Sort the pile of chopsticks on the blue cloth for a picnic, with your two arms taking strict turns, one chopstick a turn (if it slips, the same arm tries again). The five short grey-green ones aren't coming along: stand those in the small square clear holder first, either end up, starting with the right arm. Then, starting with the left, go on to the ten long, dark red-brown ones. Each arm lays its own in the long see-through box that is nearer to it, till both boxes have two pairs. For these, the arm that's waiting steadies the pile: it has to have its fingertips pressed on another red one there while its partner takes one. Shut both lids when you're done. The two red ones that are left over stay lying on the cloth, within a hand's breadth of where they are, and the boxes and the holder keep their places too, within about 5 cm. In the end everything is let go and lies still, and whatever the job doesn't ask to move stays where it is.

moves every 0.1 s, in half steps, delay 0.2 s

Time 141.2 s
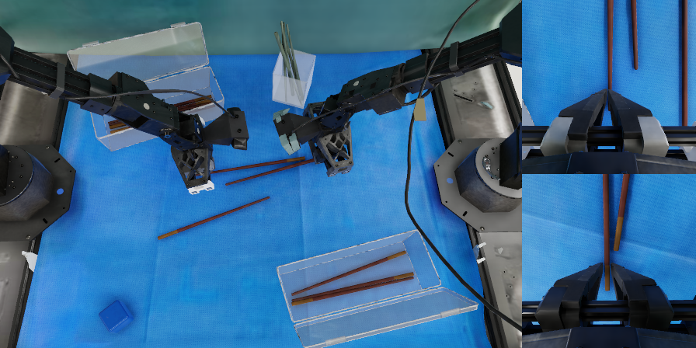C565 R528698349485599495471501596005 L471698343522597504517500402000

R496452502 L495508493
R496468502 L495506493
R496480502 L495506493
R496484502 L495508493
R494486501 L495508493
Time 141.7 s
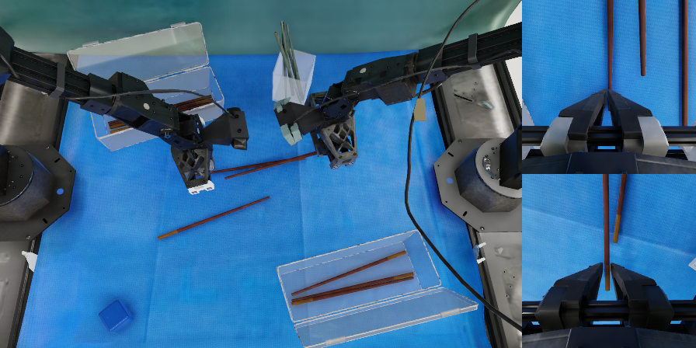C565 R528690349485599495471501596005 L471698343522597504517500402000

R494486501 L495508493
R494486501 L495508491
R496488502 L495508493
R498492500 L495508493
R498494500 L495508493
L495508493
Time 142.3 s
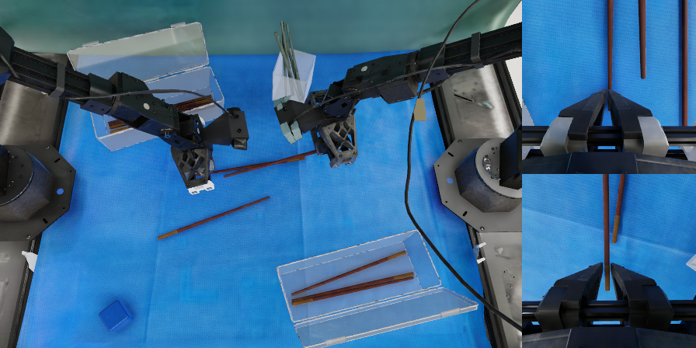C565 R527689349484599495471500596005 L471698343522597504517500402000

L495506493
L495506491
L495508493
L495508493
L493508493
L495506493
L495508493
L493510493
L495508493
L495508491
L495508493
L495506493
R509494487498504500496 L495506493
R519488474496508500496 L495508493
R548474441492514497496 L495508493
R572466409488518497496 L495508493
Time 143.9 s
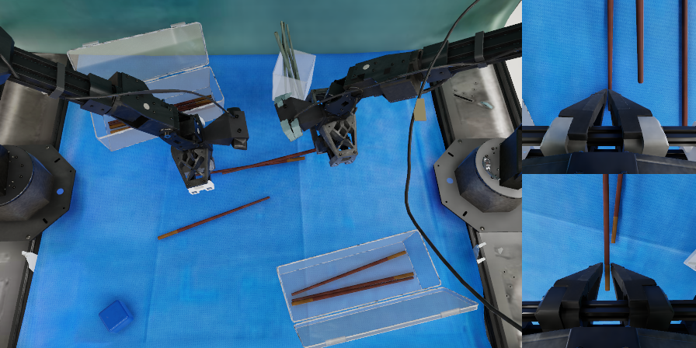C565 R527687349482598495474500597005 L471698343522597504517500402000

R586458392488516499496 L495508493
R592458387486516499496 L495508493
R595462385486510499496 L495506493
R595466385486506501496 L495506493
R589482381486494495496 L495502491
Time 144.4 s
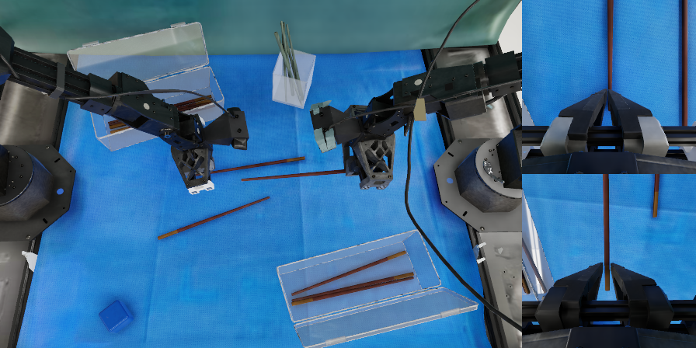C565 R540676330478597490490508599005 L471698343522597504517500402000

R585500376489484487496 L495496493
R578516373494478477496 L488476503500502502540
R568526372501474472496 L485454512500502500540
R549532401505478476496 L472424539502498496533
R532528425504484482496 L465402567507496491513
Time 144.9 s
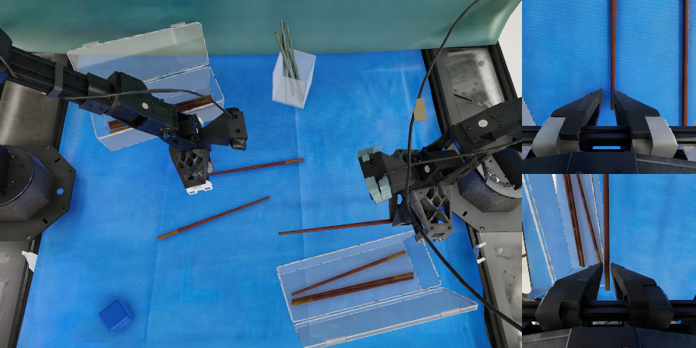C565 R557671302484597481486517597005 L469697342520598504517500401020

R514540461503492490496 L453390586509492489500
R506554483503496494496 L448388589509492487500
R505570494 L442394592509492493500
R510584501505498494496 L440400596508490497500
R514582503505496494496 L439406602504488502500
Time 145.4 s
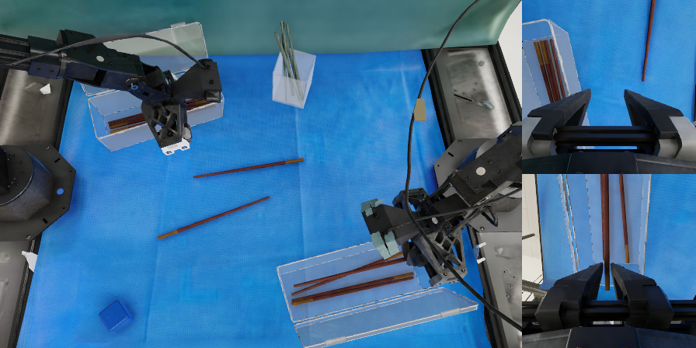C565 R561677290492598480480518596005 L459678357524597509522503402043

R516576504505496494496 L440406608502488504500
R515556506505496494496 L440408612501488506500
R515540506505496494496 L438412612499488508500
R514526505505496494514 L446428611500492504500
R512522505505496492510 L452448610500494504500
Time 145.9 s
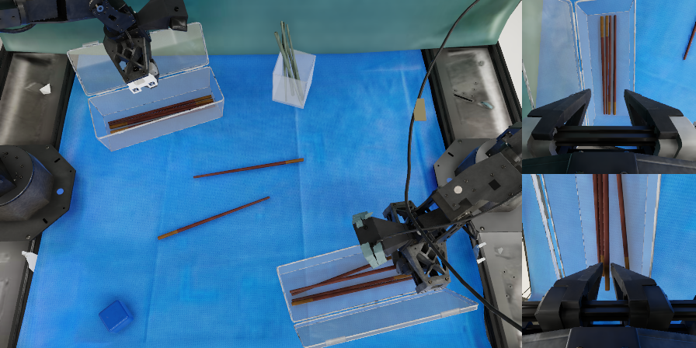C565 R560689289492598479480519596005 L444661380517598511530505405043

R511520507505496492506 L467482585
R510516505505496494500 L484504559
R507514507504498496500 L501524528
R508514505504498496500 L509534513502502496500
R508514505504498496500 L508530503
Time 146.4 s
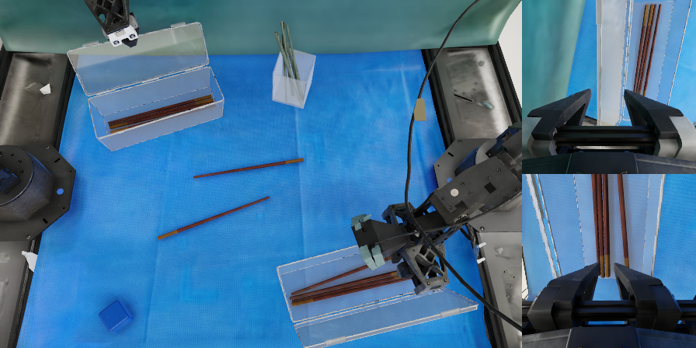C565 R560690289493598480480518596015 L434657397513599510535505406043

R510514505505496494500 L504520500
R508510503 L504506500
R506506503 L504500500
R504502500 L504496500
L504496500
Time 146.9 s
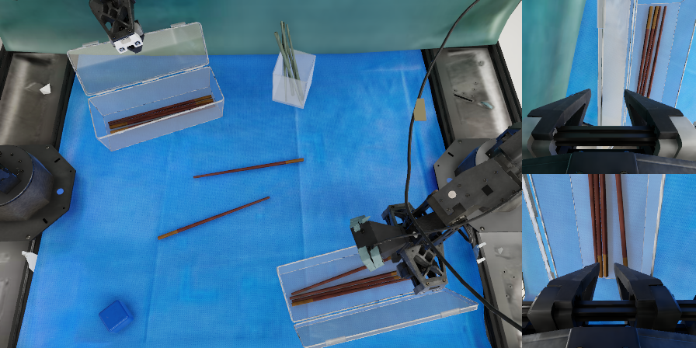C565 R561692289495598481480517596015 L435662398514598510535505406043

R504502500 L504496500
L504496500
L504496502
L502494502
L502494502
L502496502
hold
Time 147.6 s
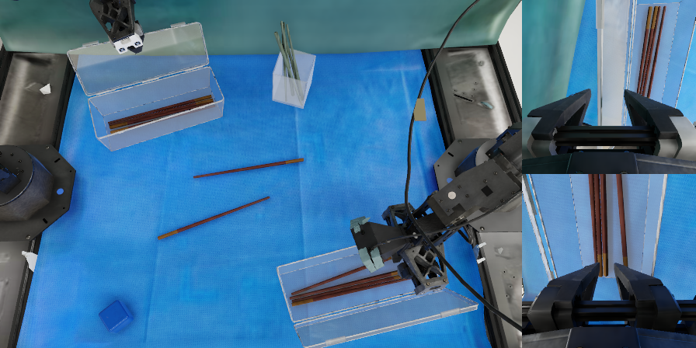C565 R561692290496598482479517596015 L435662398514598510534505406043

L502496502
hold
L504496502
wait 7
R500484502 L501498492504500500481
R500466502498502502500 L503496486506500503481
R496420502 L512494467512502505489
R492384501 L515494449515500508500
R481366492500500504530 L519500438519502510500
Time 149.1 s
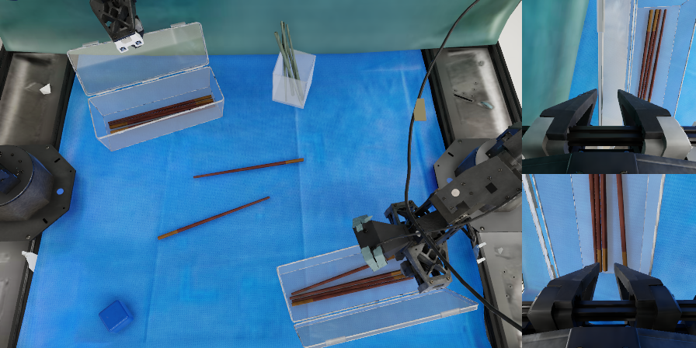C565 R563689290496598482478517596015 L436661398514598514534508406025

R473366485506498505530 L519506432519502510500
R454386457513496507518 L515514433525502513500
R437402427521492512500 L515520435529502513500
R428422402524494517500 L514528439533504515500
R423430393524498523500 L512536443535504516500
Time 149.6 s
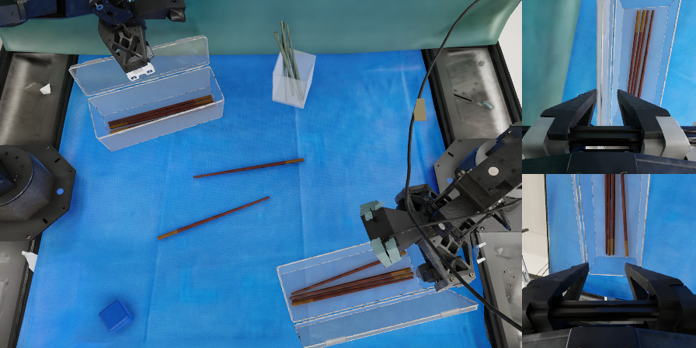C565 R558664286495599488477511597044 L441660385508595529535525410025

R443454393518502520500 L509542449536504518500
R463472398510504517500 L507548452536506518500
R483498428505502511500 L505554456530504517500
R490514457499502506500 L504558458526504517500
R490528483 L505546456517504512500
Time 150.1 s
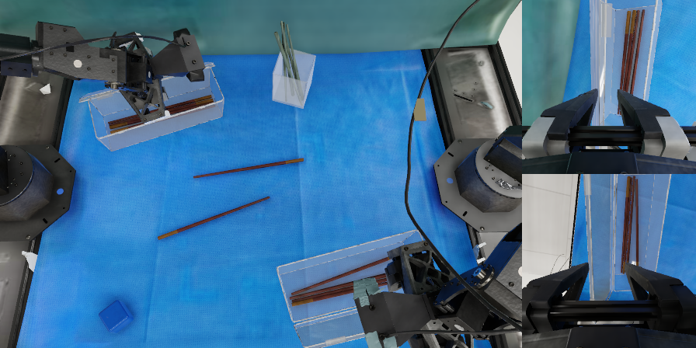C565 R547656265484599503476493597044 L446667373501585553532550419025

R489534493498502504500 L503534452509504509500
R493526507496502502480 L503512450495502506532
R492512515494502501480 L501498450486502503532
R487496531484502498489 L499482454472506501519
R481480548474504495500 L496468457462510498500
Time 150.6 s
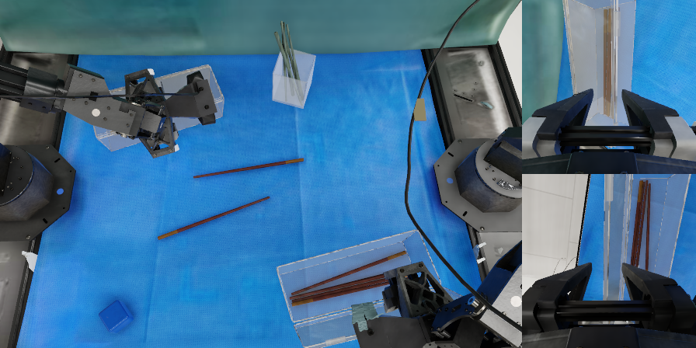C565 R546663262483598502475493597031 L449673362499582557528555421045

R475476562466506494500 L494460463454514493500
R473480568462508494500 L489458469453516489500
R475490568460508494500 L489458469454518483500
R477494564460508494500 L491458467456520479500
R479504562460508494500 L493464467462520476500
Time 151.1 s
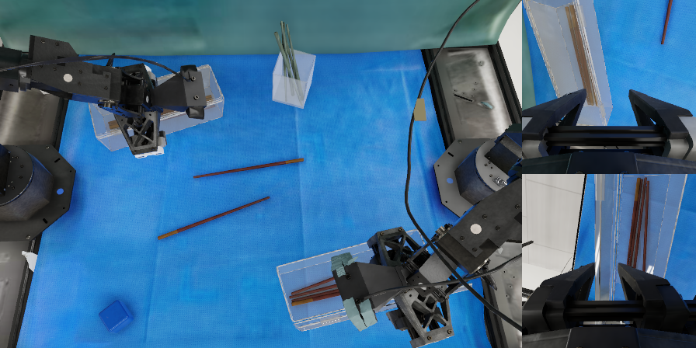C565 R544662272489598484474513596025 L448666353507596528516527405056

R482510560461508492500 L493466469467518474500
R482520556461508492500 L492482479478512484500
R482524554461508492500 L491496487485506492500
R483532548465508492500 L491508491492502499500
R485540545467510490500 L490510495
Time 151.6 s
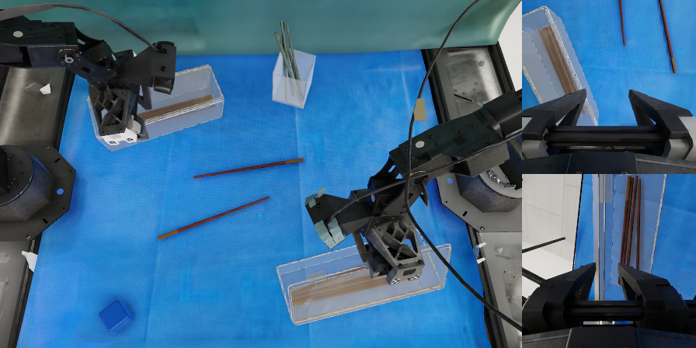C565 R540666285495590457475541588025 L448657347526596503503502400056

R487540543473508491500 L490512499
R487536549481508494500 L490514501
R486518555492506497532 L490514501
R486502557502506500532 L490514501
R490484555518506502519 L494512499
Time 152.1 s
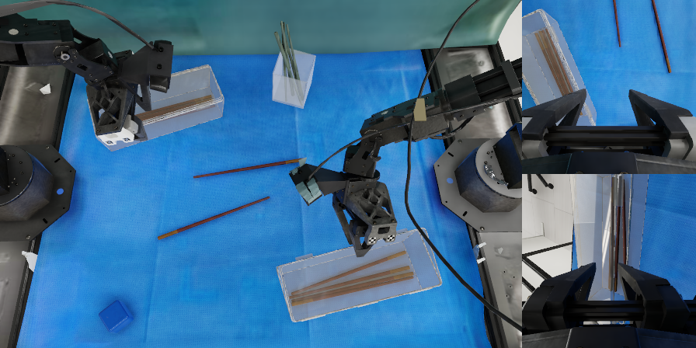C565 R538674295497581441479557579031 L448657346527596501502500400056

R492470553528506503500 L498506500
R493450550539510508500 L498506500
R497444546547512511500 L500504500
R500440538551514515500
R500438536550516521500
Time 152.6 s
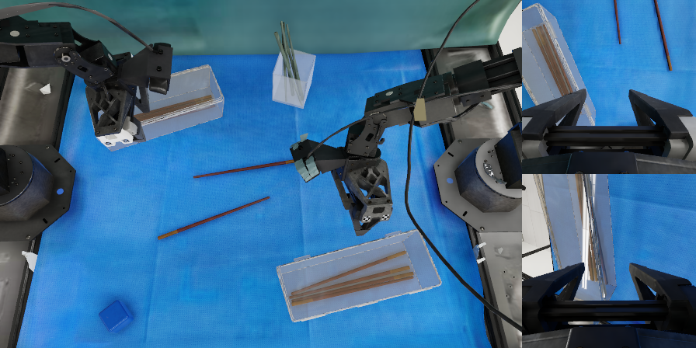C565 R538672307496591458486541590056 L447658346526597500502500400056

R500438536546518525500
R498442538541518528500
R497458528528514523500
R500472520518508516500
R501486512509504509500
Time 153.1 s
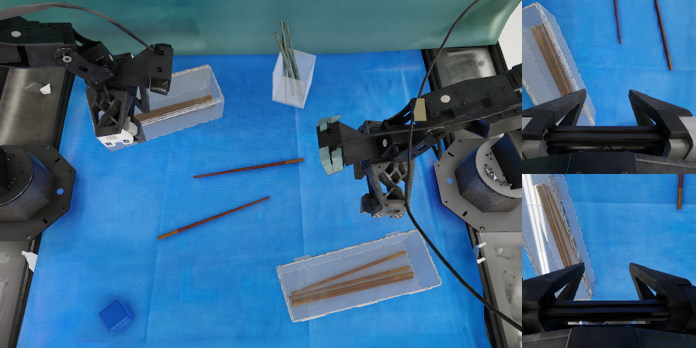C565 R539661315481598494497506600056 L447659346526597500502500400056

R499492506504502504500
R500494502
R498494500
R500496500
R500496500
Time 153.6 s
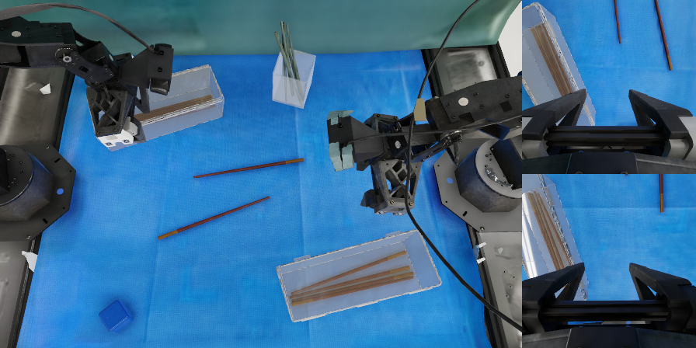C565 R540659317476597500498499600056 L447659346526597500502500400056

R498496500
hold
hold
hold
hold
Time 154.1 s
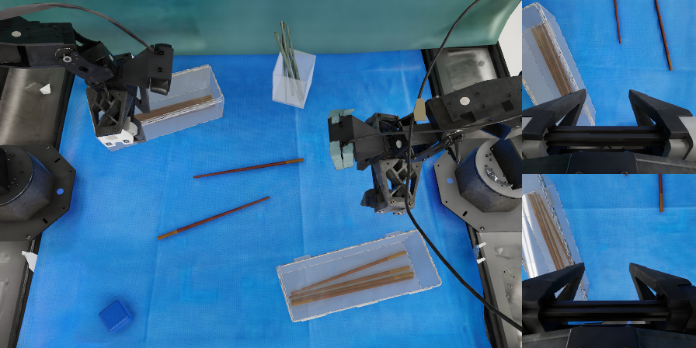C565 R540659317476597500499500600056 L447659346526597500502500400056

hold
hold
hold
hold
hold
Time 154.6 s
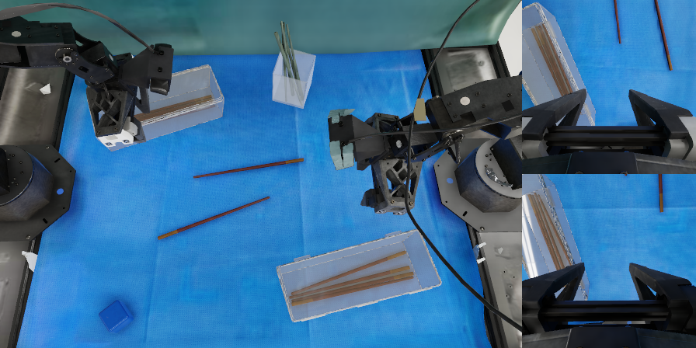C565 R540659317476597500499500600056 L447659346526597500502500400056

hold
hold
hold
hold
hold
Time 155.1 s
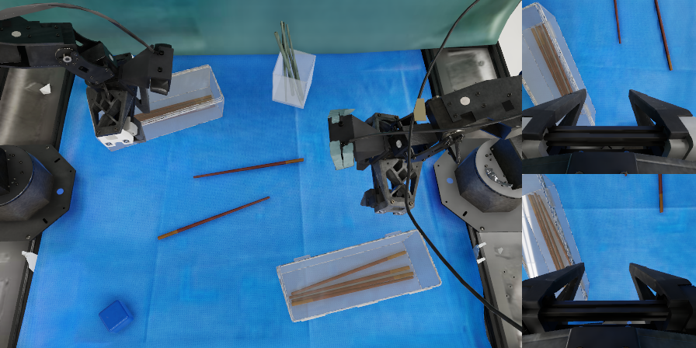C565 R539659317475597500499500600056 L447659346526597500502500400056

done
